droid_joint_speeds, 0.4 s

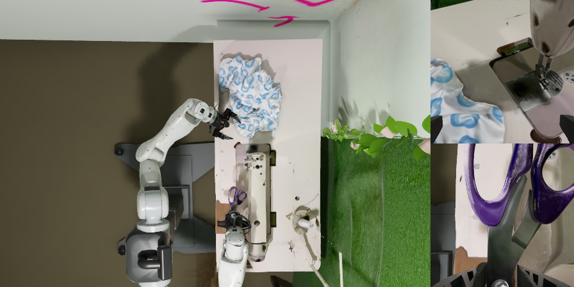R joints 11 -68 -9 -104 82 59 16, 337 105 212, 1 37 -93, 100 -2 0, 19. L joints 102 -51 -139 -85 1 22 -83, 353 500 140, 70 -41 -59, -50 -86 0, 80. Camera 262 484 1988, 0 -3 -100, 100 -2 0

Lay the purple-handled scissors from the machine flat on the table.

[-0.22, -0.07, -0.35, -0.08, 0.08, -0.33, -0.43, 1.00, 0.00, 0.00, 0.00, 0.00, 0.00, 0.00, 0.00, 0.00]
